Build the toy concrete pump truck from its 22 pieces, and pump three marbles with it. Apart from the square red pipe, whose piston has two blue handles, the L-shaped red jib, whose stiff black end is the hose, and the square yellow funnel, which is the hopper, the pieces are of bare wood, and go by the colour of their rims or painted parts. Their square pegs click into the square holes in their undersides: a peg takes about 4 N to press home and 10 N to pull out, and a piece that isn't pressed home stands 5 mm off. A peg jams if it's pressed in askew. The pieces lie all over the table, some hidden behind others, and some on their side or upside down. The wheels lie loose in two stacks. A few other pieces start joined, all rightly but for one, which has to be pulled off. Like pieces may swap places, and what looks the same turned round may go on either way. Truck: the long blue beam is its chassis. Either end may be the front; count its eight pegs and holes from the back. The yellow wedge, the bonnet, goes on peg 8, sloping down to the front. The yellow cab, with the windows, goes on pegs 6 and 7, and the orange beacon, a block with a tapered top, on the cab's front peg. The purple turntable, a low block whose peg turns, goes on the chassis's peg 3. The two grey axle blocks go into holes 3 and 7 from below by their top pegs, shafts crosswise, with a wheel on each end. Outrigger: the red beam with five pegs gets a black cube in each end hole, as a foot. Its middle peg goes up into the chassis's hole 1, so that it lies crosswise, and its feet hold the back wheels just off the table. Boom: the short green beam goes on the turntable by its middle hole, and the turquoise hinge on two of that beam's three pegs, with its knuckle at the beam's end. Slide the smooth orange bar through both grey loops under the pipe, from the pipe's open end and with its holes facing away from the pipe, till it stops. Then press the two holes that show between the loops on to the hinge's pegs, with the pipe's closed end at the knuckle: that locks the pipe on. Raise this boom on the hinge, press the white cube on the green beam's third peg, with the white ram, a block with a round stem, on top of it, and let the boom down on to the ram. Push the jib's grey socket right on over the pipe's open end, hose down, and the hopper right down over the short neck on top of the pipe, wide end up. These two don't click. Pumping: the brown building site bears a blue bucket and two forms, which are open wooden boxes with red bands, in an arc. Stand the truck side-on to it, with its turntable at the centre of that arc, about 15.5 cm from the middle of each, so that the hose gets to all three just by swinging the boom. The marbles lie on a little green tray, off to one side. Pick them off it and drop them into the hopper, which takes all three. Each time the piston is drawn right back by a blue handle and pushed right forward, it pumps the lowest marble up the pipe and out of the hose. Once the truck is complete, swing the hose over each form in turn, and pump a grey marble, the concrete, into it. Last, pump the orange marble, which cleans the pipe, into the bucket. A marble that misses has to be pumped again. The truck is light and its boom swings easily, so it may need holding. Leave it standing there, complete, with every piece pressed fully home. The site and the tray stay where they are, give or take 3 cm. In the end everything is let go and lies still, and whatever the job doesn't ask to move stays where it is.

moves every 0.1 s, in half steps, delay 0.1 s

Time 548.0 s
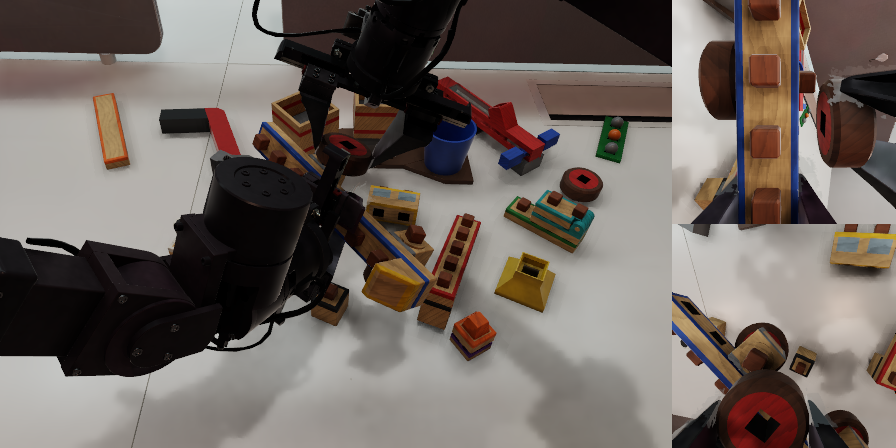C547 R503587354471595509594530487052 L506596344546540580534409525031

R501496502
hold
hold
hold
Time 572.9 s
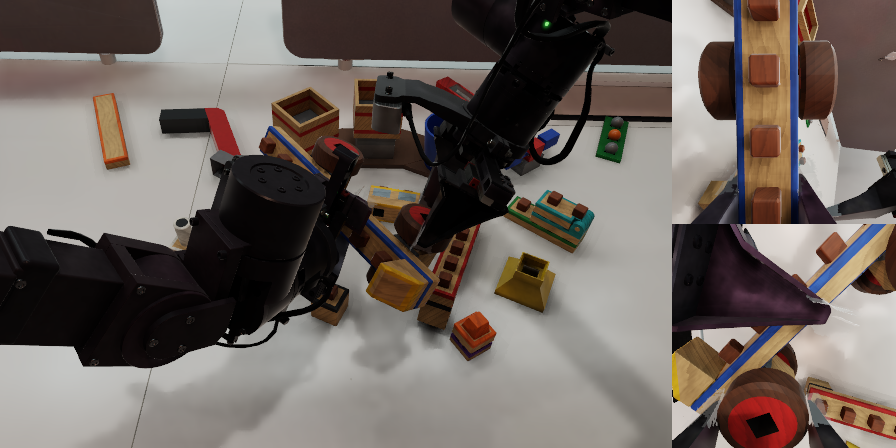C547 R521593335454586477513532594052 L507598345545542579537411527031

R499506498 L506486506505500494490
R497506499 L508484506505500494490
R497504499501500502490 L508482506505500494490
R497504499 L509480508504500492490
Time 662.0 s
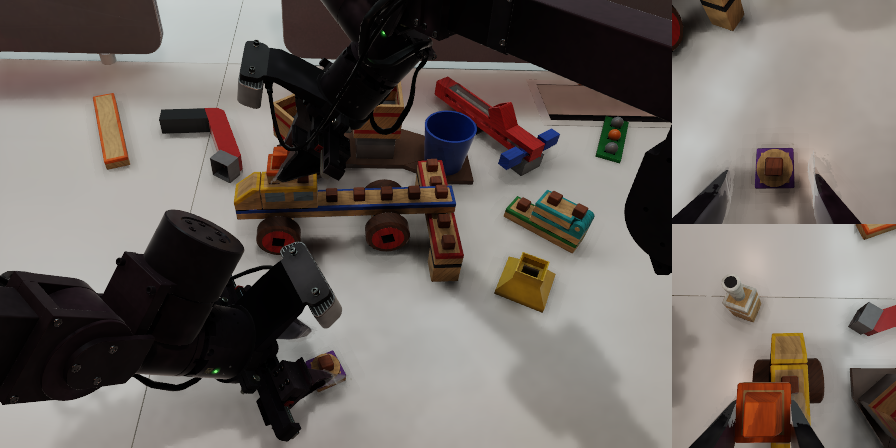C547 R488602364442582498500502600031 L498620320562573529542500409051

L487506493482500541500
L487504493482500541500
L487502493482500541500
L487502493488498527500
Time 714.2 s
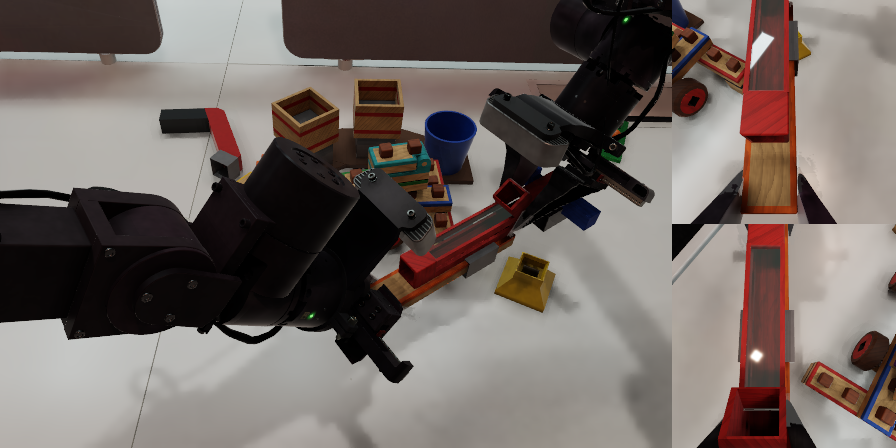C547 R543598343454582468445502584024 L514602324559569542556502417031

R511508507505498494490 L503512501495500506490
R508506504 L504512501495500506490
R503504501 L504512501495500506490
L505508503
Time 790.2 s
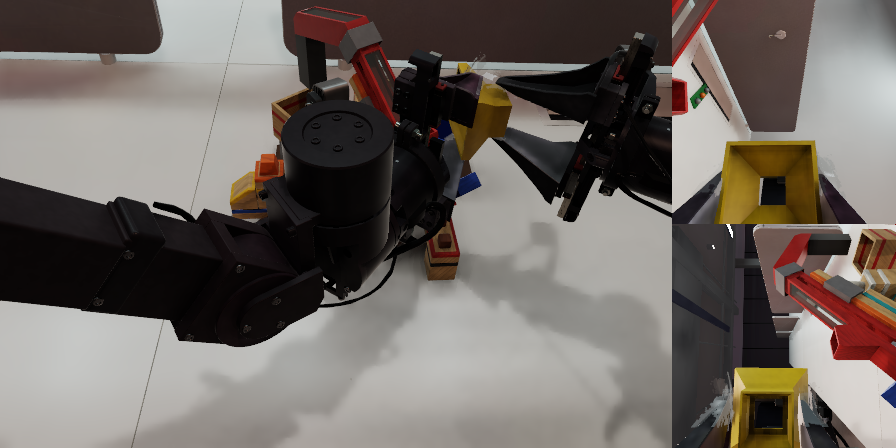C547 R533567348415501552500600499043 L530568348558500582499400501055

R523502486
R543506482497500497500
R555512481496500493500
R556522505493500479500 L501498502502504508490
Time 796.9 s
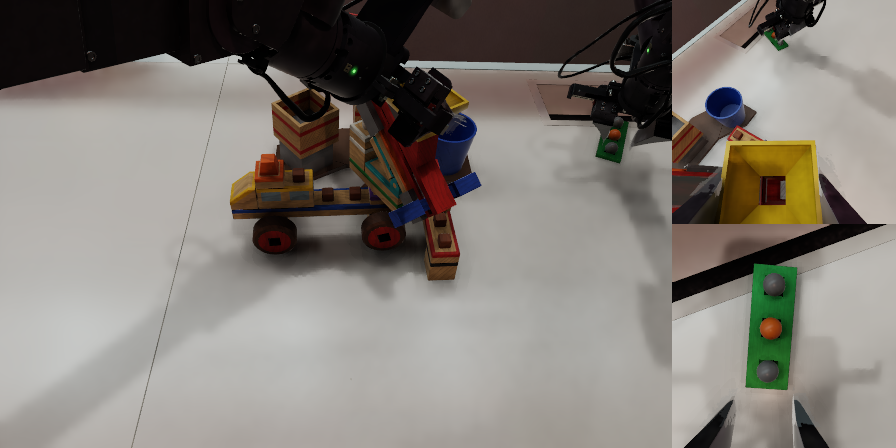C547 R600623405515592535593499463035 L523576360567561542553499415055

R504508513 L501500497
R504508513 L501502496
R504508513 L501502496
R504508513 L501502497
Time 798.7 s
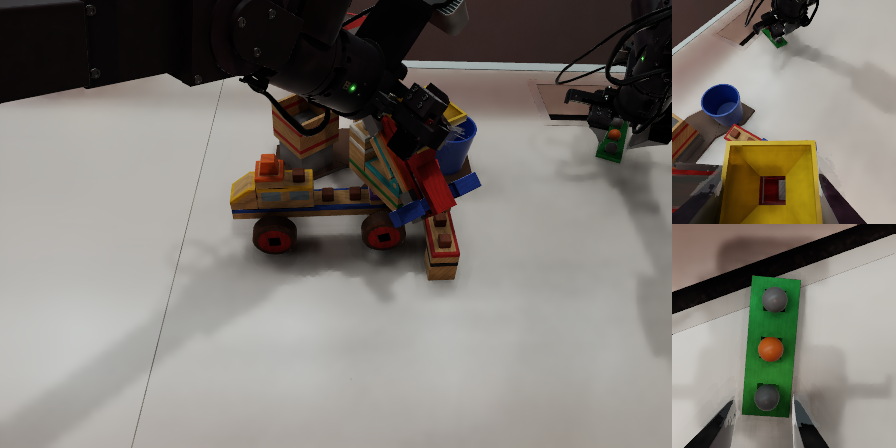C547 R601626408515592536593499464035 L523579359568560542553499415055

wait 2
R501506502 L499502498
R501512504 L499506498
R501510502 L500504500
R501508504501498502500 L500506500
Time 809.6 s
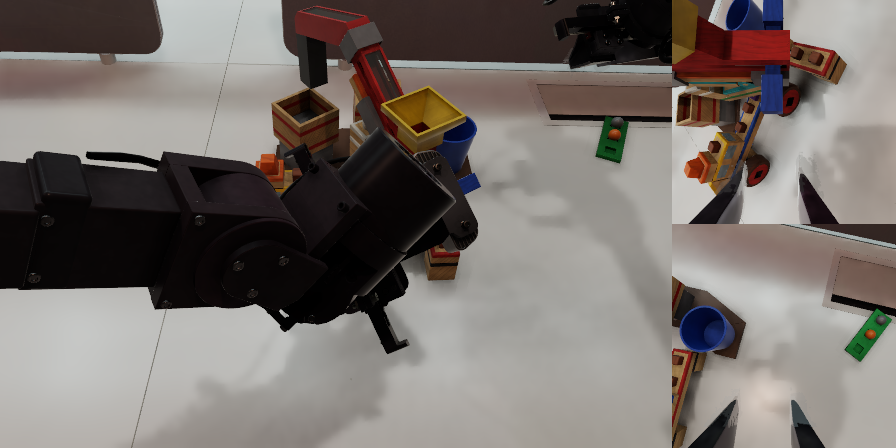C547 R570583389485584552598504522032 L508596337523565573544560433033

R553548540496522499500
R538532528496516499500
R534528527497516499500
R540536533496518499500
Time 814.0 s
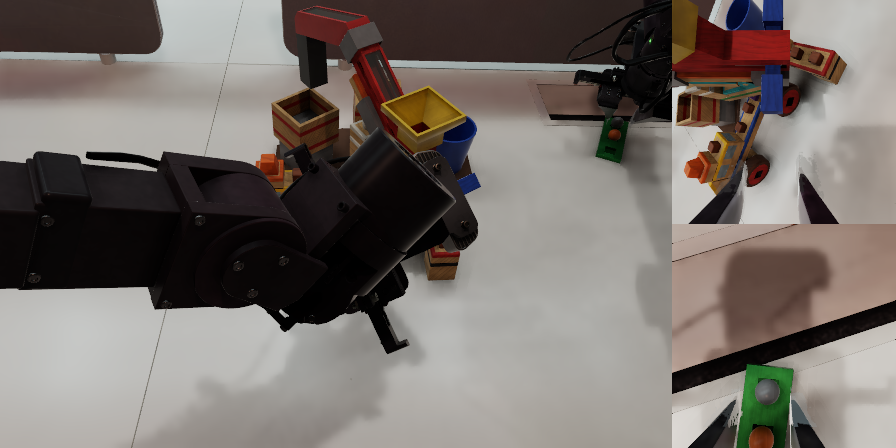C547 R608627422515589542595500468032 L508596337523565573544560433033

R502510506
R501508508
R501508510
R500506506
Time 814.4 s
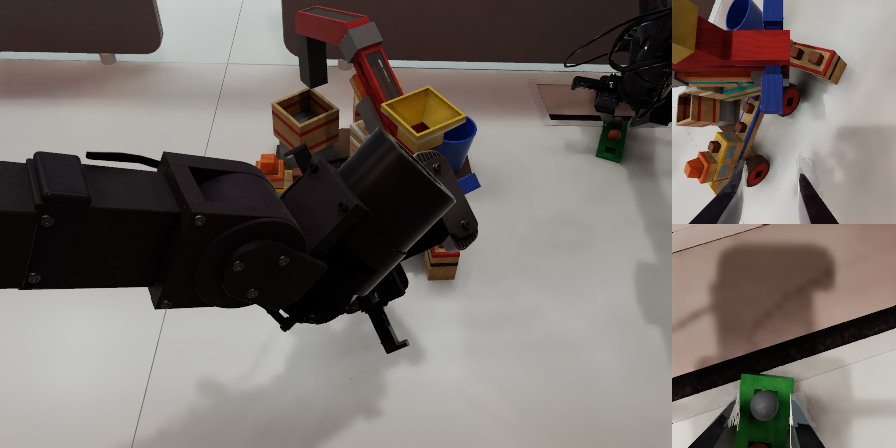C547 R608629423515589542595500468032 L508596337523565573544560433033

R499504503
R500504500
R500504500499498503478
R500504500499498503478
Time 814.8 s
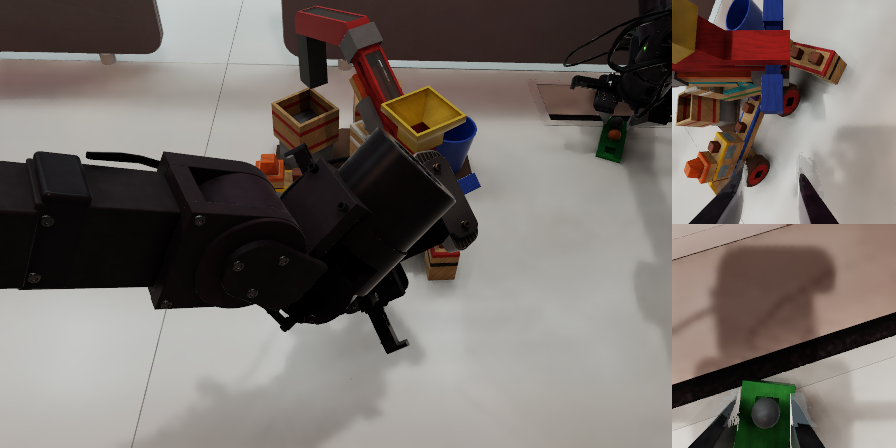C547 R608629424515589543595500468022 L508596337523565573544560433033

R499504496498500501488
R499504496498500501494
R499504496498500501494
R499504496498500501494
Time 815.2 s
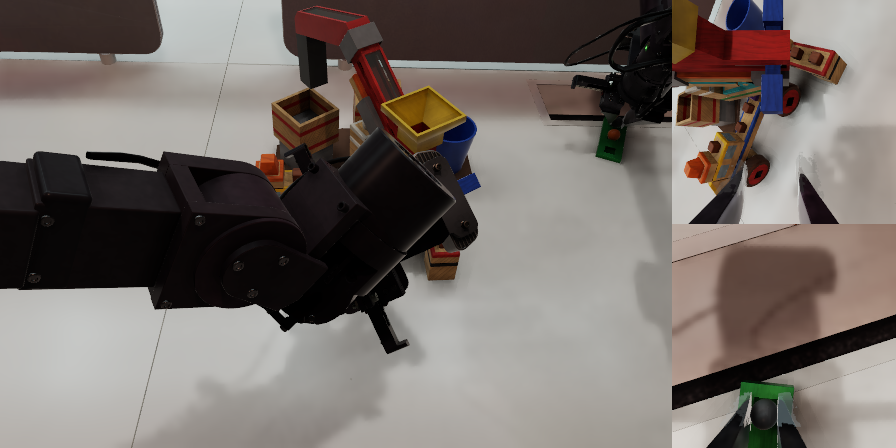C547 R608629424514589543595500468016 L508596337523565573544560433033

R499504498
R499504498
hold
hold
hold
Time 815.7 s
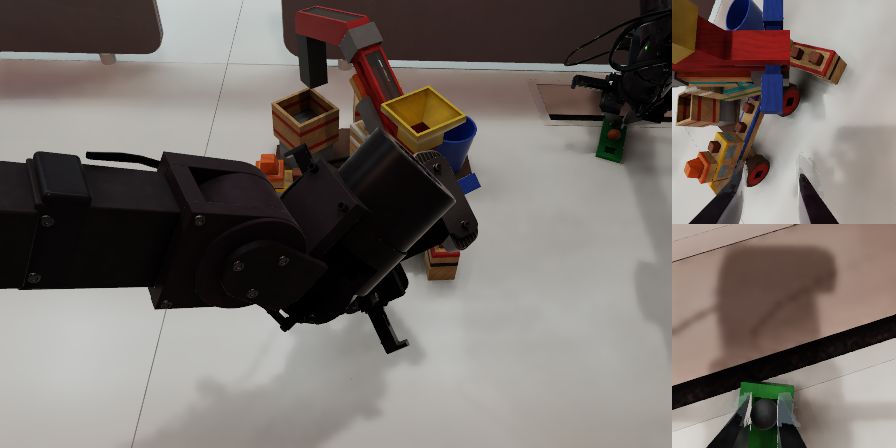C547 R608629424514589543595500468016 L508596337523565573544560433033

hold
hold
R499484496
R498468492
R484442484502496499490
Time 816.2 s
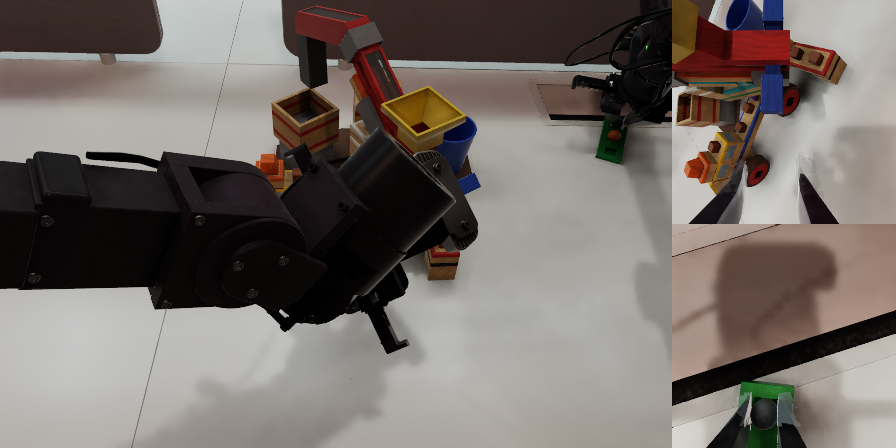C547 R608629422514591540595500468016 L508596337523565573544560433033

R474418483508490499490
R455400477515482500490
R437398472519474500490
R435414474520474502490
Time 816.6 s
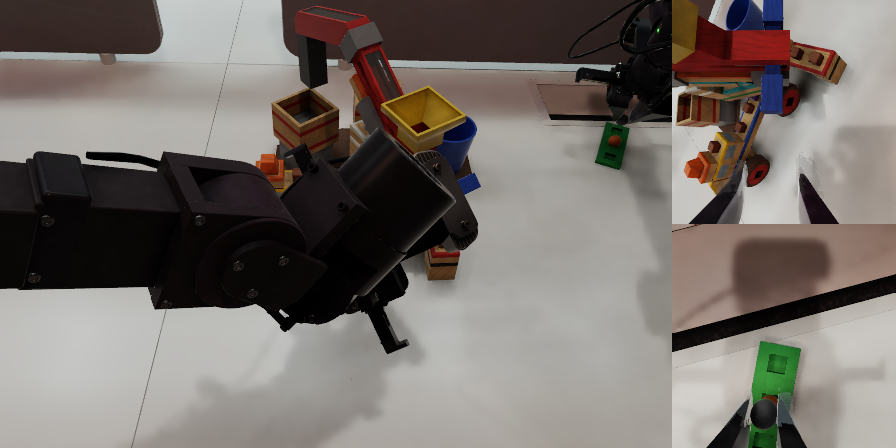C547 R601618413510592539597500476016 L508596337523565573544560433033

R441426479520476502490
R448434481517478501490
R438426471517474501490
R427416460520470502490
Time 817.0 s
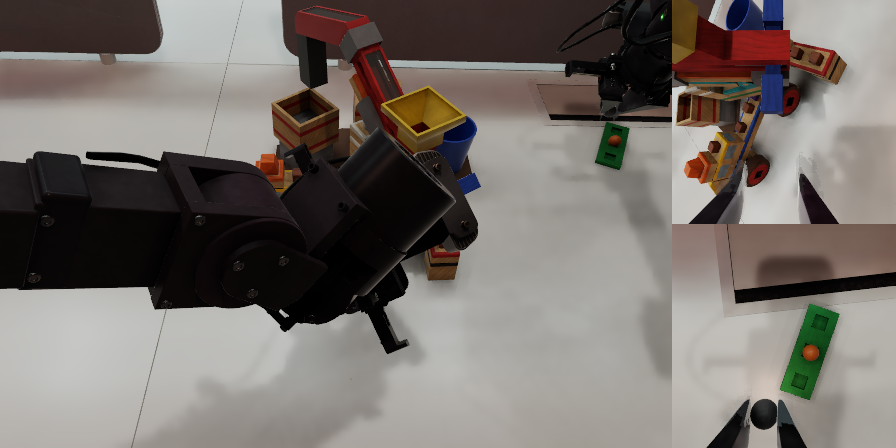C547 R590609404502590543600502491016 L508596337523565573544560433033

R419412456520466502490
R420412458520466502490
R420418454518468503490
R419420450516468503490
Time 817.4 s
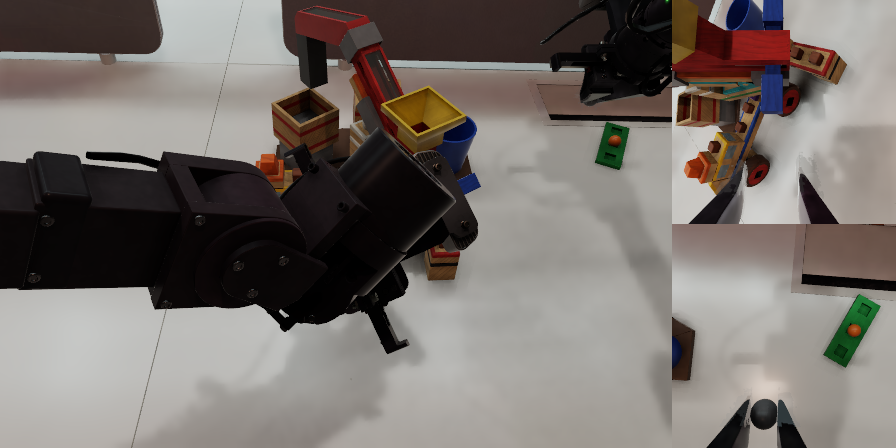C547 R575596393491588548599503512016 L508596337523565573544560433033

R419420448516468503490
R420422446516468503490
R429430453514472504490
R438438463512474505490
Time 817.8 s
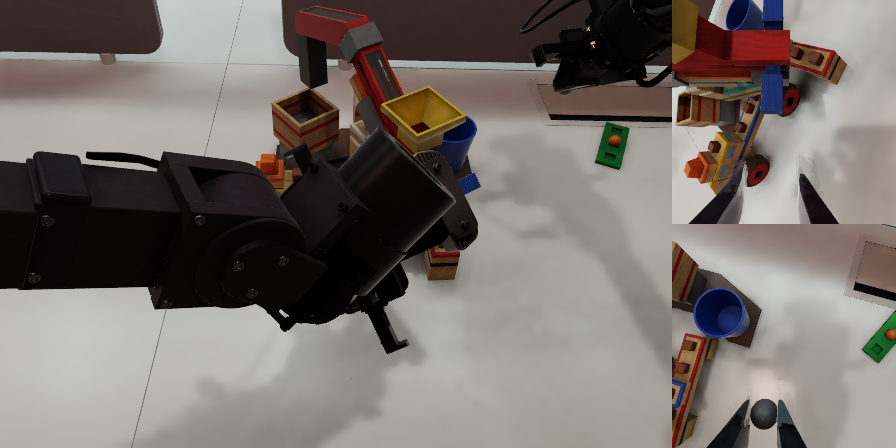C547 R560585381480585549595504531016 L508596337523565573544560433033

R445446465511478503490
R441448466514476504490
R435450466514476504490
R435454466512476505490
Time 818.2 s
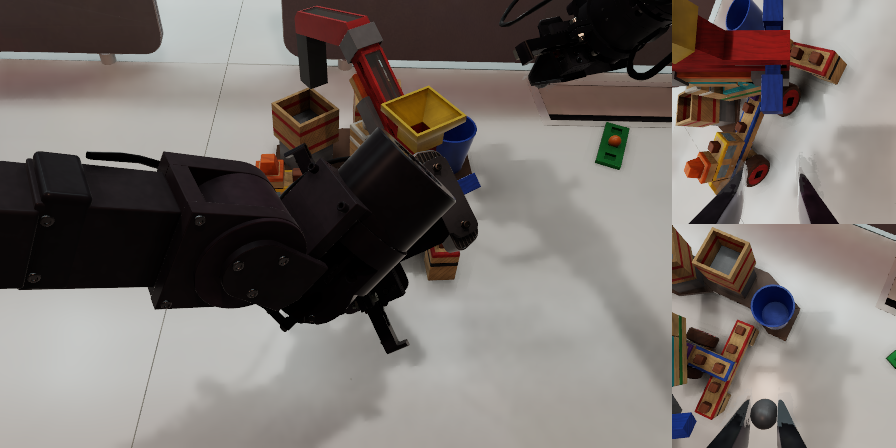C547 R550578373473584548589504545016 L508596337523565573544560433033

R433460467512476505490
R431462469513474507490
R428466471513474507490
R428470471513474507490
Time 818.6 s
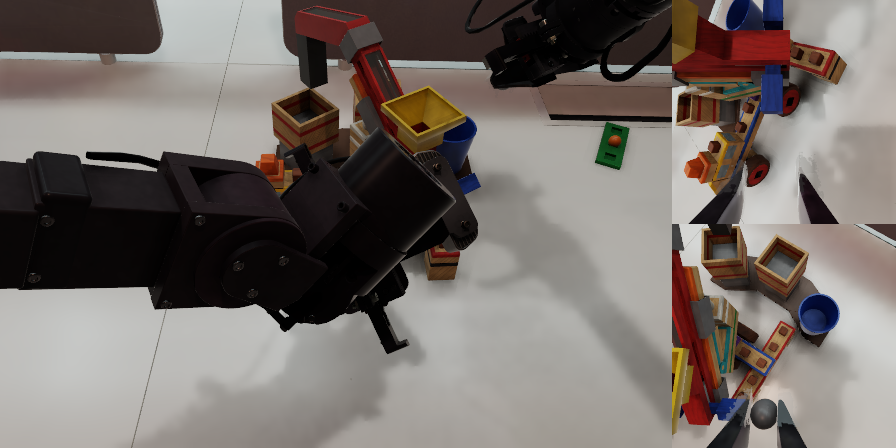C547 R537575366465582544581503558016 L508596337523565573544560433033

R433470473513476507490
R441470481514480506490
R460472492513486507490
R467478496513490507490
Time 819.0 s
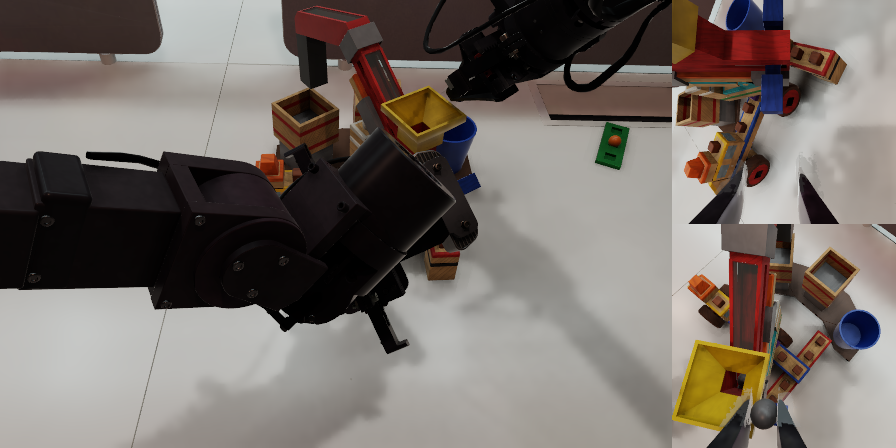C547 R527574360459582541573503569016 L508596337523565573544560433033

R469482495511490507490
R467482496511490507490
R472480498513492507490
R477478501511494507490
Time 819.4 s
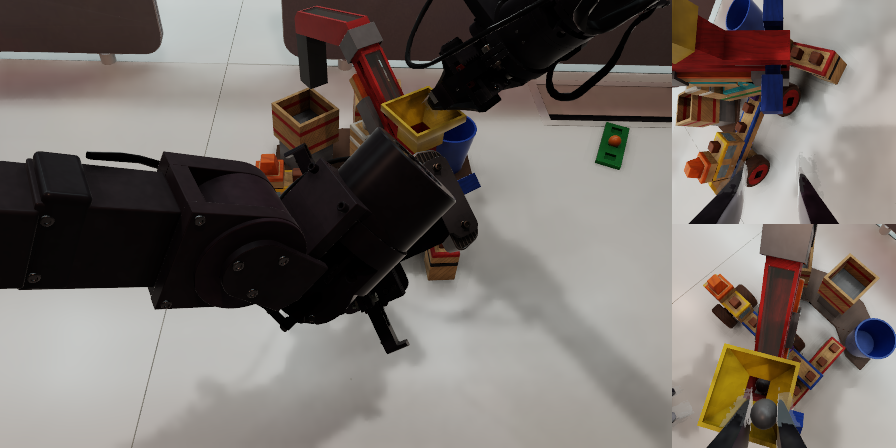C547 R523575358456581539569502572016 L508596337523565573544560433033

R483482505511498507490
R488486508511498507490
R488490508511500507490
R488490508511500507490
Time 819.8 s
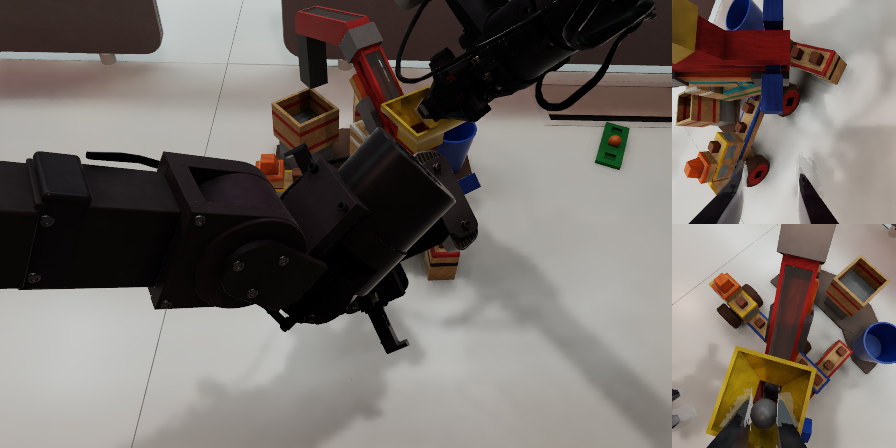C547 R522577357456581539568502573016 L508596337523565573544560433033

R488484508511500507490
R490480509511500507490
R490476509511500507490
R492474509509500508490
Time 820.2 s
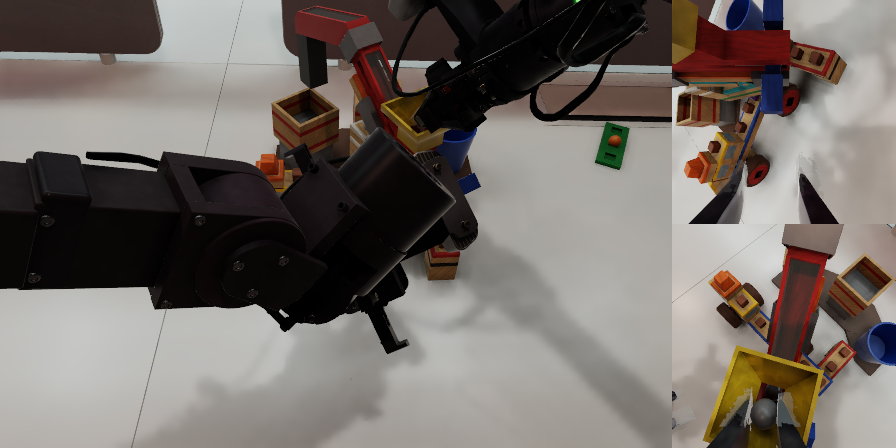C547 R521579357456581539568502573016 L508596337523565573544560433033

R492474509508500506490
R492476509508500506490
R494480508508500506490
R495488506506500505490
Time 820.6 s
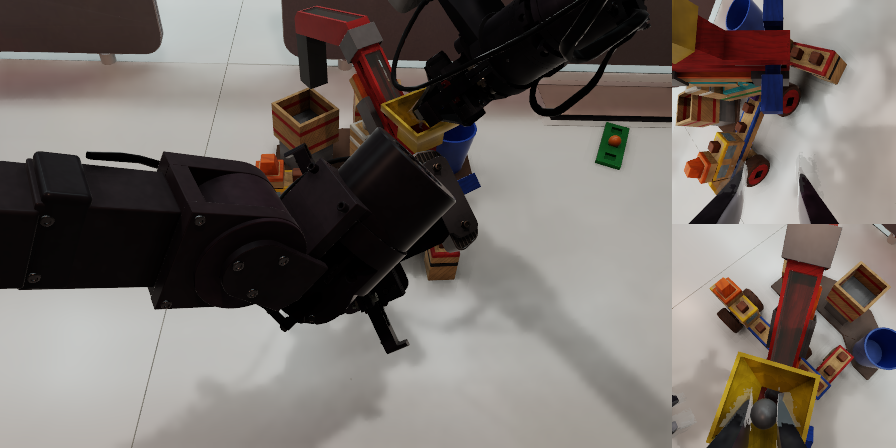C547 R521576358454579542568501573016 L508596337523565573544560433033

R499494503
hold
hold
R499500498500500500514
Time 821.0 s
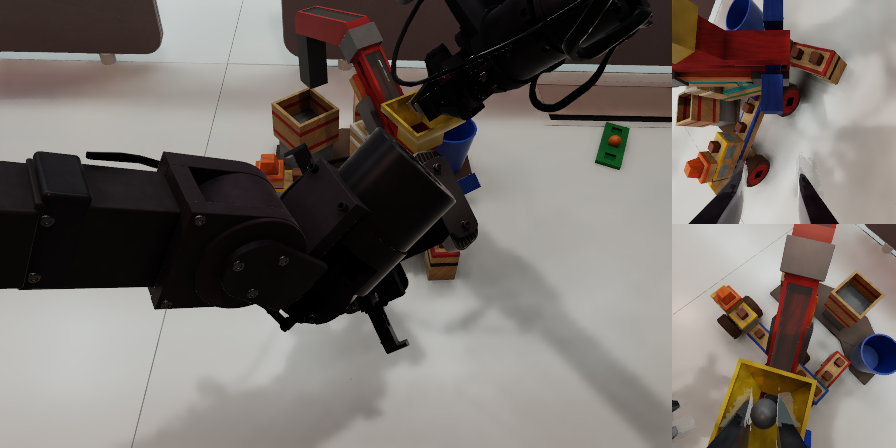C547 R521576358454578543568500573016 L508596337523565573544560433033

R500500500500500500512
R500500500500500500508
hold
hold
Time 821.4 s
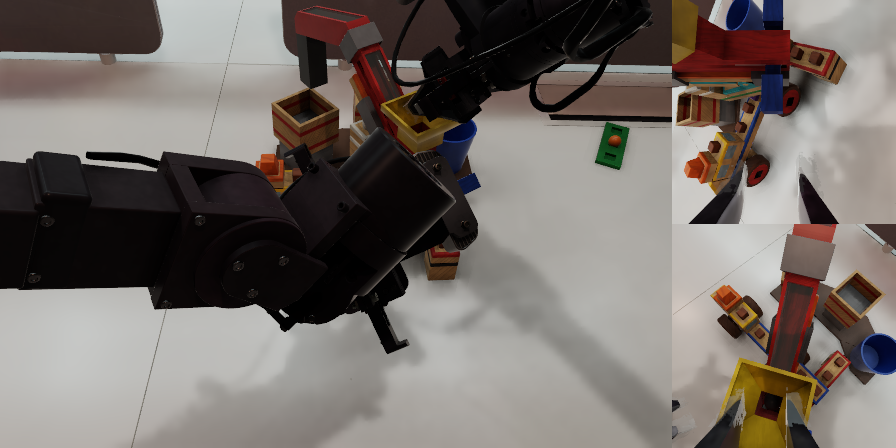C547 R521576358454578543568501573026 L508596337523565573544560433033

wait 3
R506488500500500500506
R515476501500500500506
R541476516497508499500
R562486529495516497500
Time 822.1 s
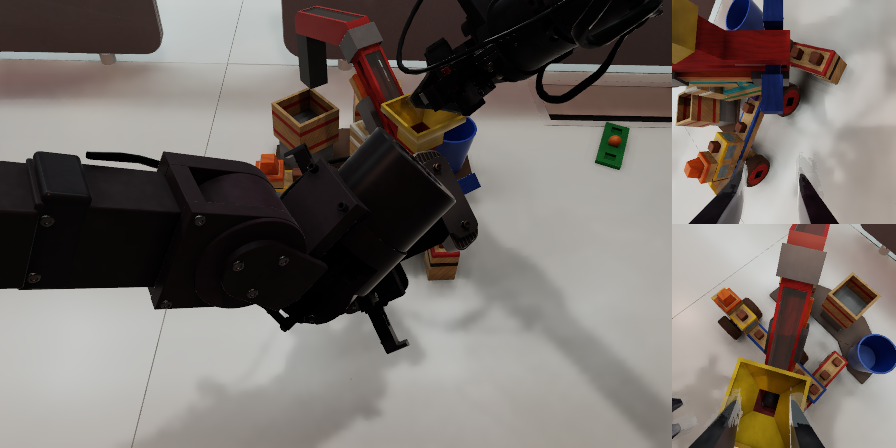C547 R523572360454577543570501572032 L508596337523565573544560433033

R549496522495514497500
R545508523493514498500
R554514531493518498500
R565516540492522496500
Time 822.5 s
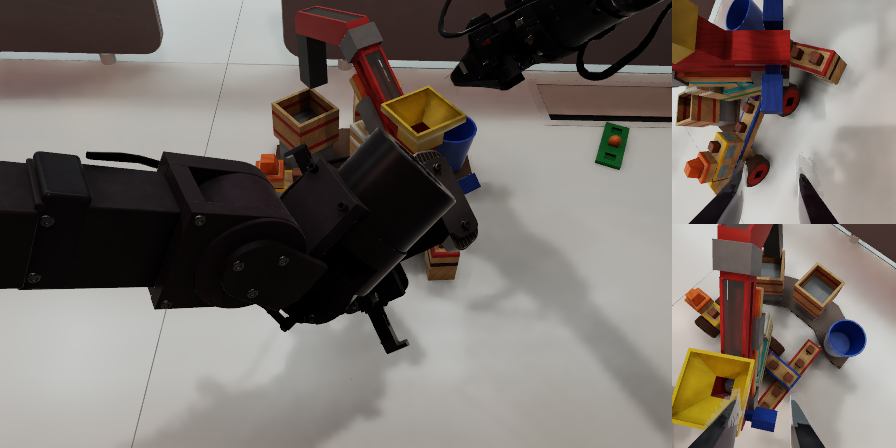C547 R534572366459579546577502563032 L508596337523565573544560433033

R563516541492524496500
R565518538491524497500
R565518538491524499500
R567518540493526498500
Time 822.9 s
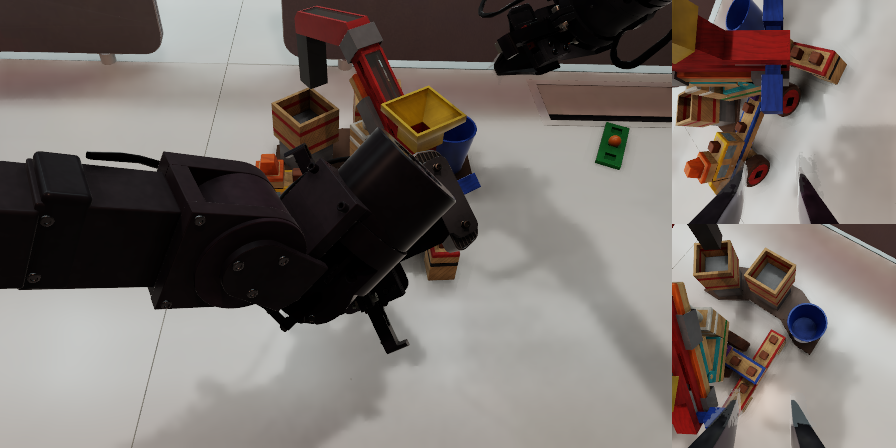C547 R546574374468581548586504551032 L508596337523565573544560433033

R565518540492526496500
R565518538492524496500
R564524536491526497500
R566530536491528497500
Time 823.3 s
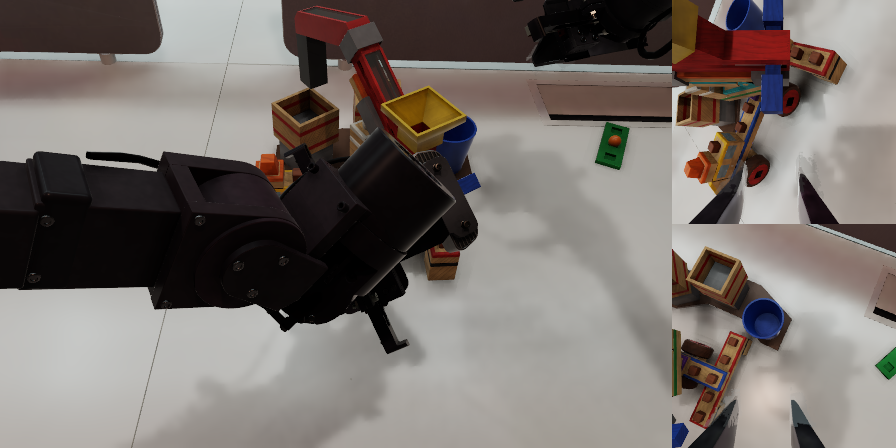C547 R558578382476583550593505536032 L508596337523565573544560433033

R564532536492528496500
R561536533492526496500
R559540534493528498500
R559542534493528498500
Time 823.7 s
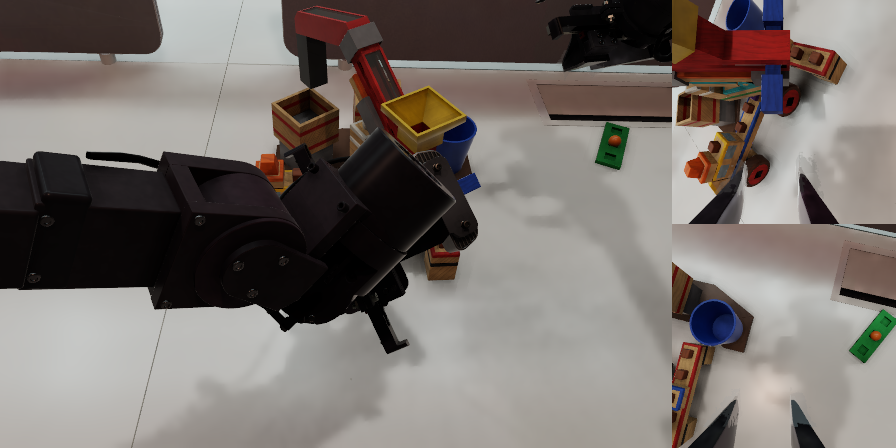C547 R570585388486586549598505519032 L508596337523565573544560433033

R557546534493528498500
R557546534494528495500
R556546532494528495500
R556546532494528495500
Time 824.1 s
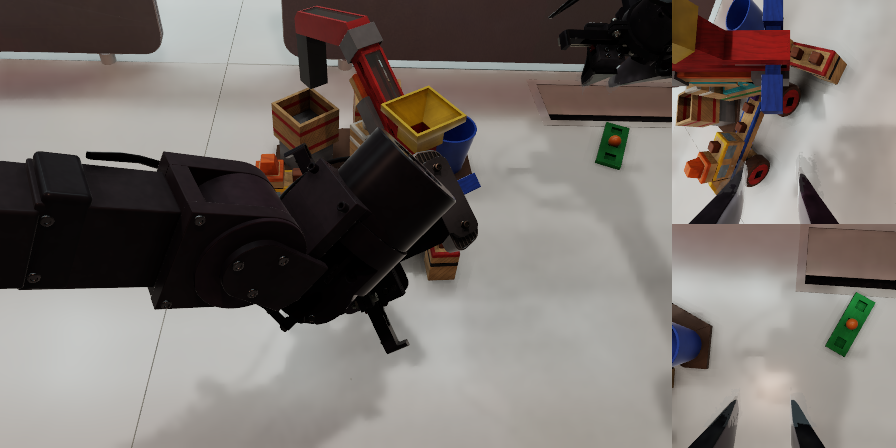C547 R580594394495589546600505502032 L508596337523565573544560433033

R558548532495530497500
R556548531493530498500
R556548531492528496500
R555548529492528496500
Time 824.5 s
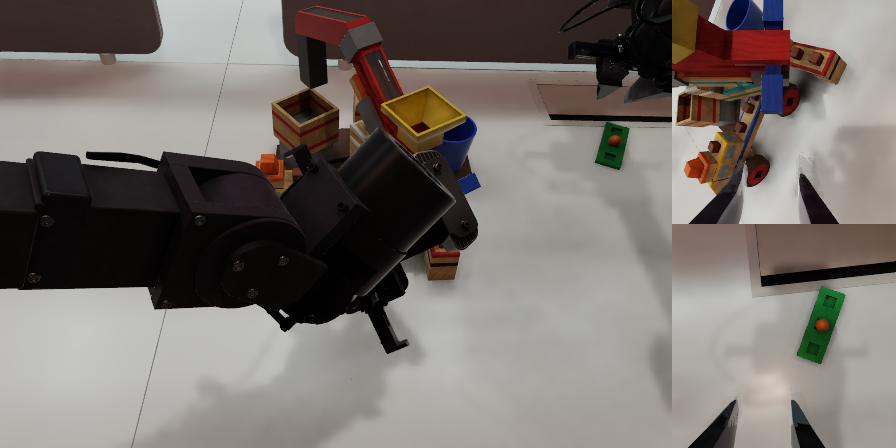C547 R590603401504590543599504484032 L508596337523565573544560433033

R553546523492526496500
R552550523492524496500
R545550523492522496500
R534540514495516497500
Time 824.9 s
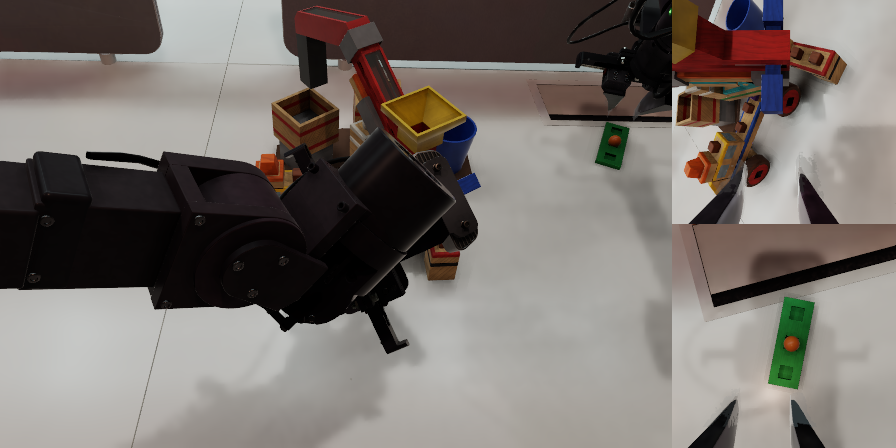C547 R598613407511592539595502470032 L508596337523565573544560433033

R524534509495510497500
R517530514497506497500
R516532512499504496500
R513522507
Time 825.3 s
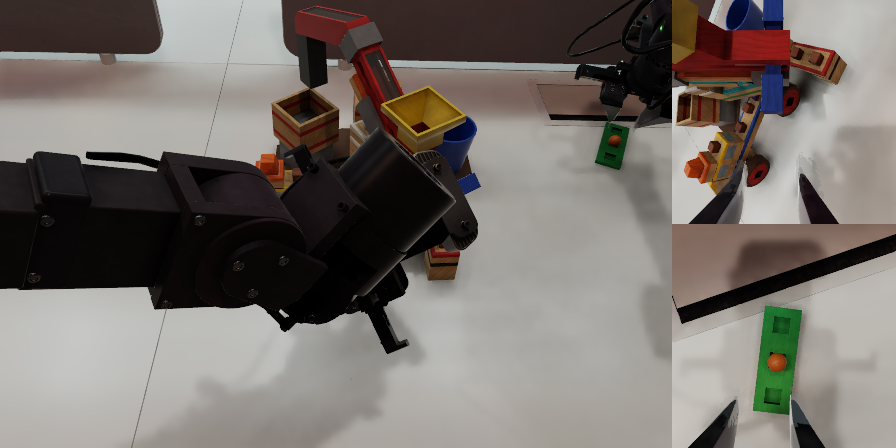C547 R601619409512592537594501466032 L508596337523565573544560433033

R513516507
R510518505
R509520503
R509518503
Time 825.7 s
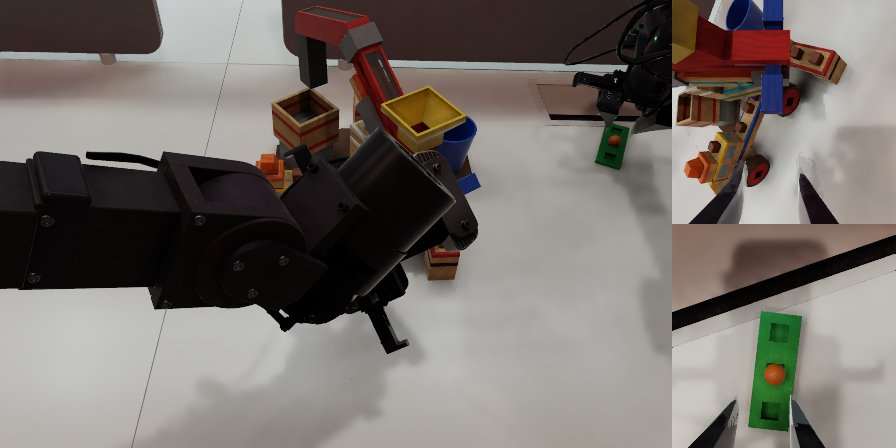C547 R602622410512592537594501466032 L508596337523565573544560433033

R510516505
R510518505
R509516503
R509506501
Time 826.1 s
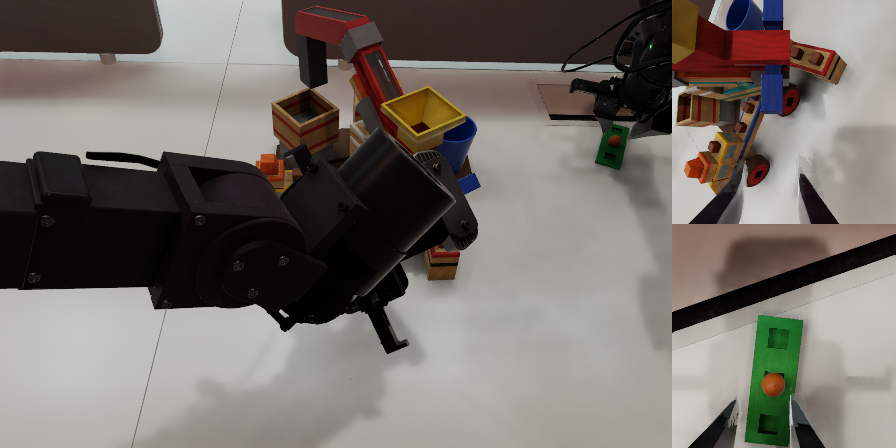C547 R602625411513592537594501465032 L508596337523565573544560433033

R508502499
R506502500
R506502498
R506502498
R506502498
R506502498
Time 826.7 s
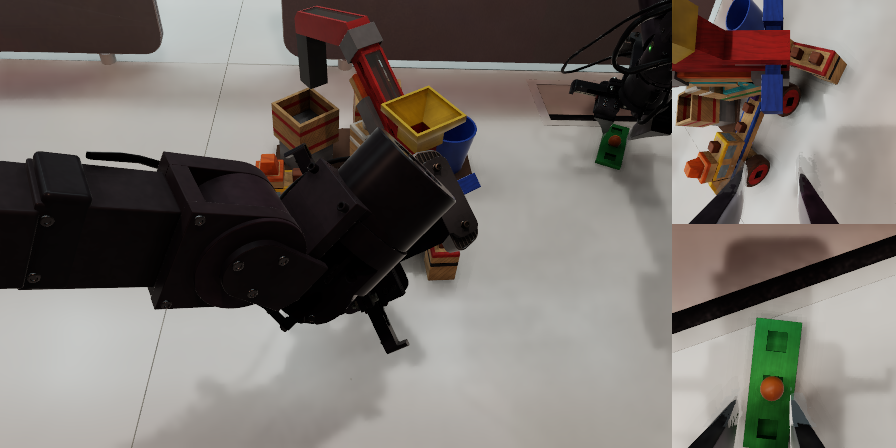C547 R602625411513592537594501465032 L508596337523565573544560433033

R504502499
hold
hold
hold
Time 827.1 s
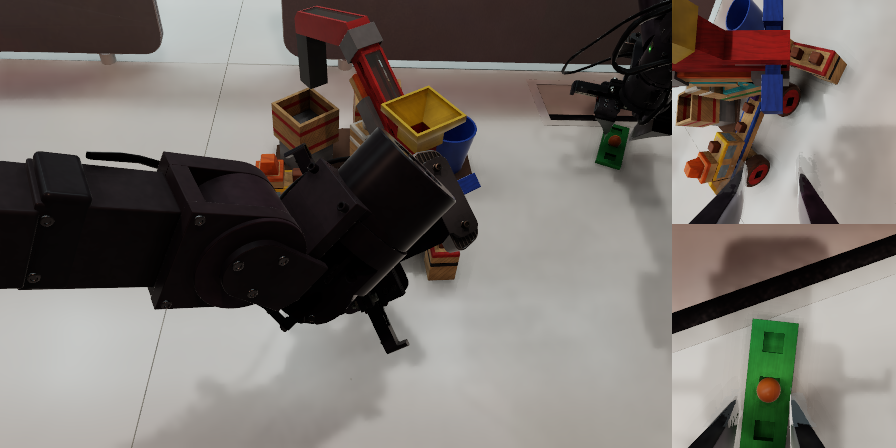C547 R603625411514592537594500465032 L508596337523565573544560433033

R501508502498502501500
R501514504
R503516503
R503514503
R502512508
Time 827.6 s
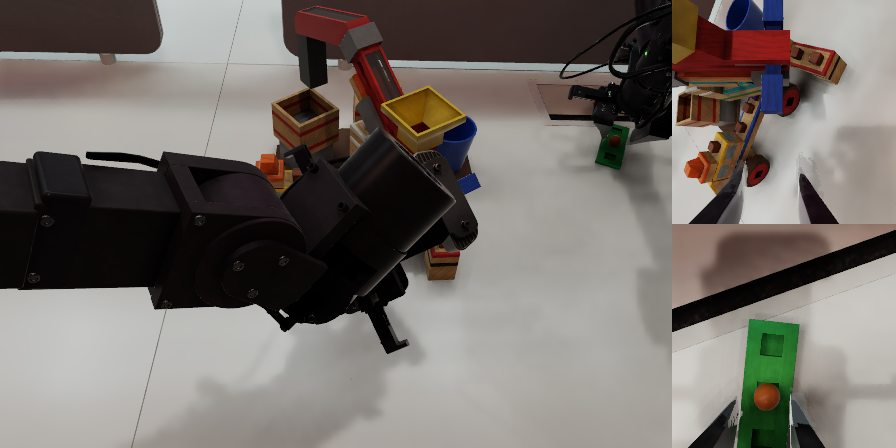C547 R603628411514593535593499465032 L508596337523565573544560433033

R503512510
R502508508
R502502506
hold
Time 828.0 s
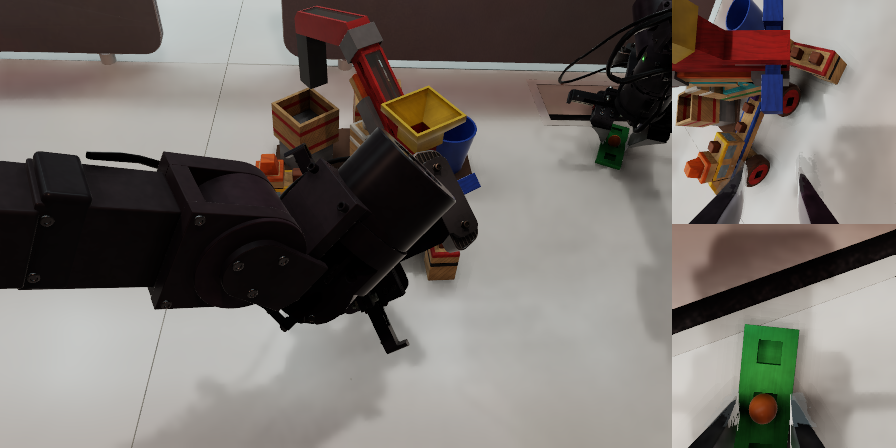C547 R604629412514592535593499464032 L508596337523565573544560433033

R499500503500500500478
R499500503500500500478
R500500500500500500488
R499502498500500500494
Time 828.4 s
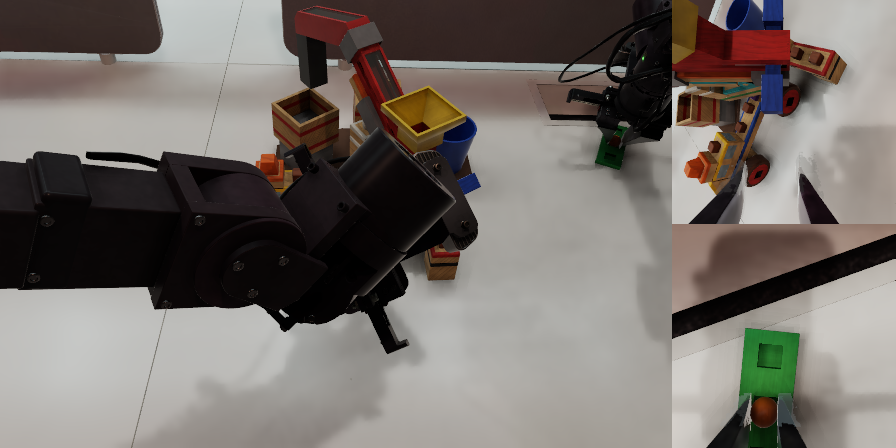C547 R604629413514592536593500464016 L508596337523565573544560433033

R499500498500500500494
R499500498498500501494
hold
hold
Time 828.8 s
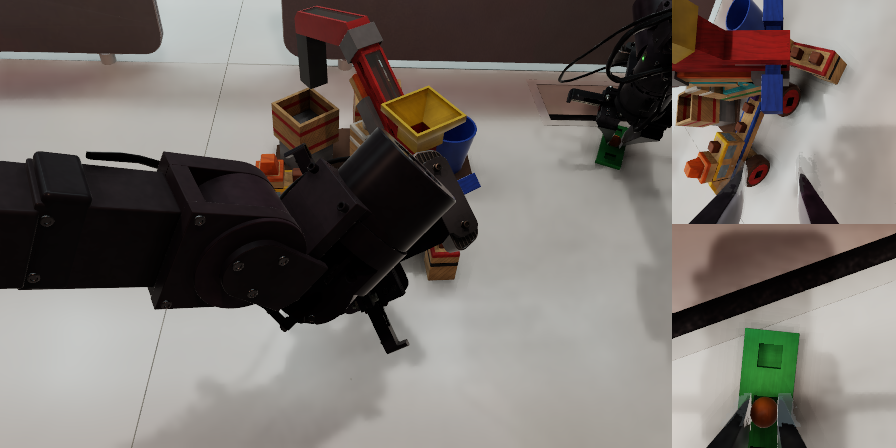C547 R604629413514592535593499464016 L508596337523565573544560433033

hold
hold
R498494501
R499490503
R501474502
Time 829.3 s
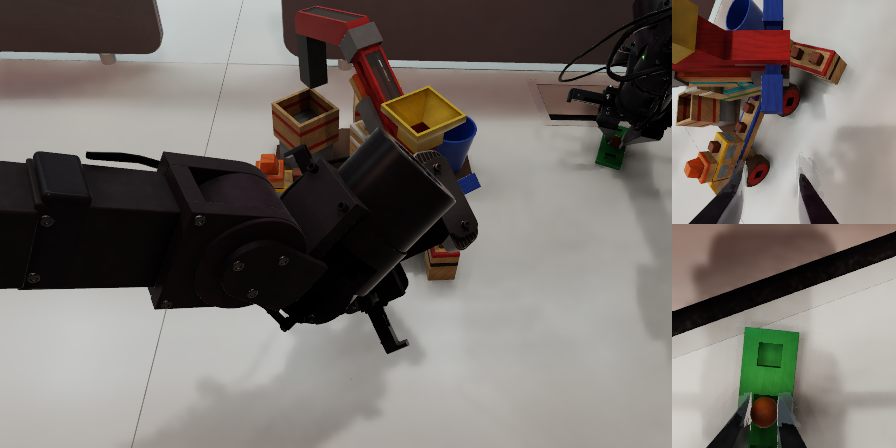C547 R604628413514593535593499464016 L508596337523565573544560433033

R501462502
R492442496502498499490
R486432490503494501490
R464422472504484501490
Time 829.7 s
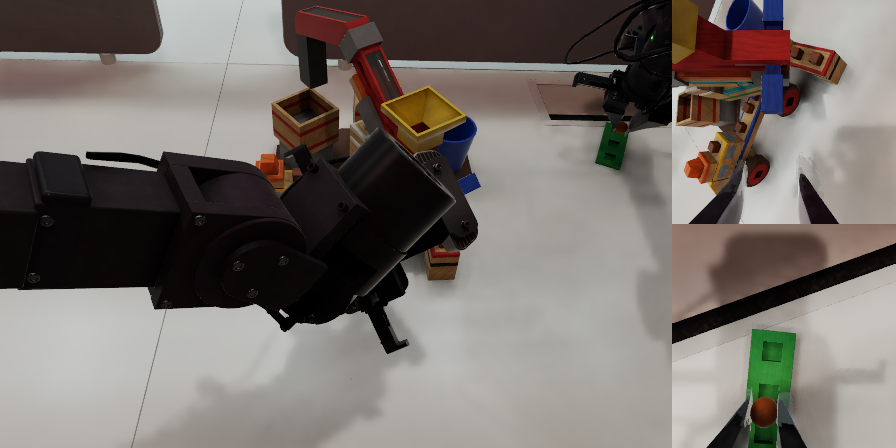C547 R603621412514593534594499465016 L508596337523565573544560433033

R439414461509474501490
R418420455511464503490
R413428452514460504490
R415430449514460504490
